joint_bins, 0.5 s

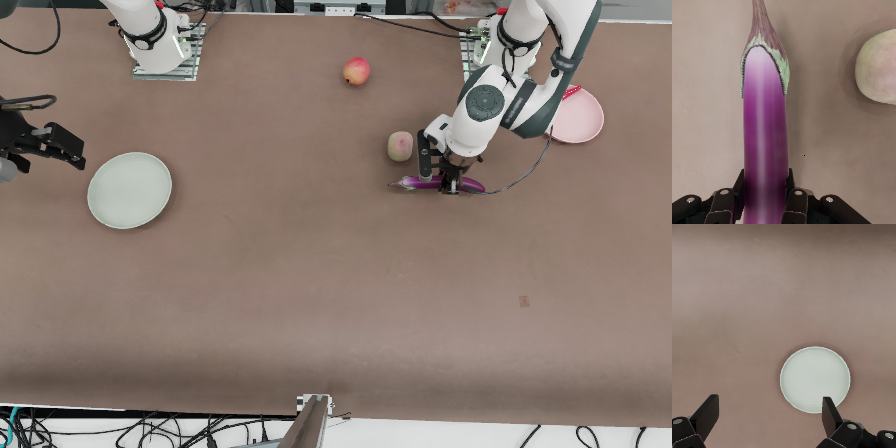R joints 14 6 -6 -86 2 93 4, 587 -430 442, 0 3 -100, 6 -100 -3, 89. L joints -23 12 -3 -140 6 152 56, 428 304 64, 0 1 -100, -100 -1 0, 34. Camera 875 33 1034, -32 -1 -95, -2 100 0

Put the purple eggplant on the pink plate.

128 128 128 128 128 128 128 254 131 121 128 124 126 125 132 1
